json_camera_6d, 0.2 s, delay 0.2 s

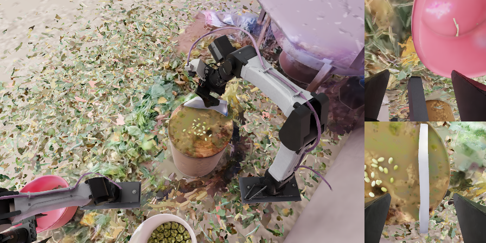R 105 -102 817, -47 29 83, 27 -85 45, 87. L -573 442 864, -3 30 95, -38 -89 26, 87. Camera 1141, 0 -47 -88
{"right": {"position": [0.105, -0.102, 0.817], "rotation": [-0.841, -0.434, -0.322, 0.266, -0.851, 0.452], "gripper": 0.087}, "left": {"position": [-0.573, 0.442, 0.864], "rotation": [-0.926, 0.350, -0.139, -0.376, -0.888, 0.264], "gripper": 0.087}}

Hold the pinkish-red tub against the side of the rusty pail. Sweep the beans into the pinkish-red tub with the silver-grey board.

{"right": {"position": [0.104, -0.102, 0.818], "rotation": [-0.842, -0.432, -0.323, 0.265, -0.853, 0.450], "gripper": 0.087}, "left": {"position": [-0.582, 0.445, 0.862], "rotation": [-0.922, 0.351, -0.164, -0.383, -0.891, 0.245], "gripper": 0.087}}
